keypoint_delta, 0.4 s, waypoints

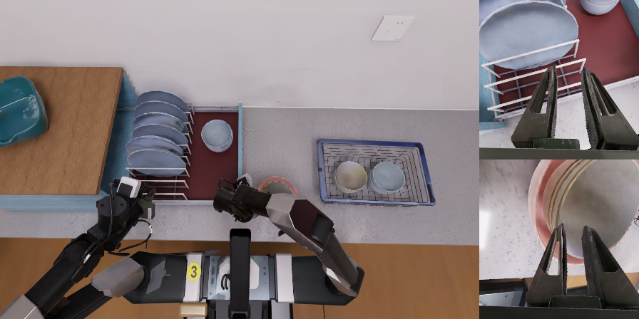R 89 919 226, 39 85 36, 82 -50 29, 13. L -251 754 220, 25 55 80, 95 0 -30, 19. Camera 1025, 0 92 38, 100 -1 0

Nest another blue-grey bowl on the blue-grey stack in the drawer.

R556441505496505494506498500 L500500500504500499496500501
